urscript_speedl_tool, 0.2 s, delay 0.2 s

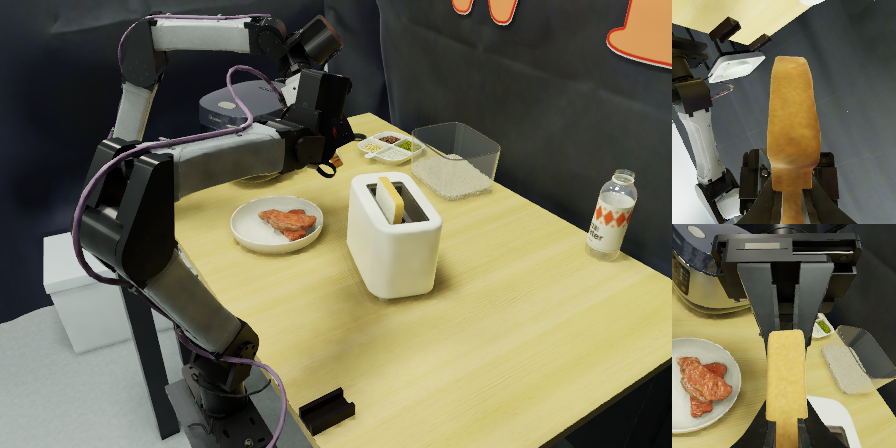R -29 379 898, 0 28 96, 90 -42 12, 7. L -29 390 935, 30 39 -87, 90 -42 12, 7. Camera 697, 0 54 84, 100 0 0

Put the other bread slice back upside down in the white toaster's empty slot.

speedl(in_tool([0.000, 0.000, 0.000, 0.00, 0.00, 0.00]), a=5) # right
rq_move(243) # right
speedl(in_tool([0.000, 0.000, 0.000, 0.00, 0.00, 0.00]), a=5) # left
rq_move(68) # left
